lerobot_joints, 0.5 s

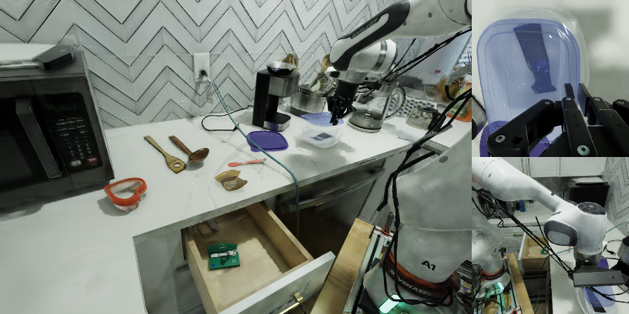R joints -48 -7 -1 -128 4 127 -115, 358 -388 117, 7 -5 -100, -89 45 -9, 12. Camera 137 527 468, 52 -67 -54, -77 -64 5
{"j1.pos": -47.6, "j2.pos": -6.5, "j3.pos": -0.6, "j4.pos": -128.1, "j5.pos": 4.3, "j6.pos": 127.1, "j7.pos": -114.9, "grip.pos": 14}

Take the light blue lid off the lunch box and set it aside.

{"j1.pos": -45.5, "j2.pos": -20.2, "j3.pos": 2.4, "j4.pos": -141.8, "j5.pos": 4.4, "j6.pos": 126.8, "j7.pos": -108.9, "grip.pos": 0}
